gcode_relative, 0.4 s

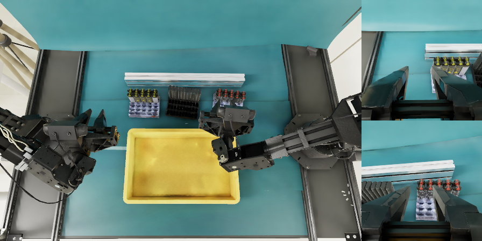R 90 -122 169, 92 -8 -37, -10 -99 -2, 31. L 43 258 215, 94 -4 -35, -3 -100 3, 32. Camera -158 24 806, 29 -1 -96, 0 -100 1

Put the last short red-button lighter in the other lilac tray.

M2
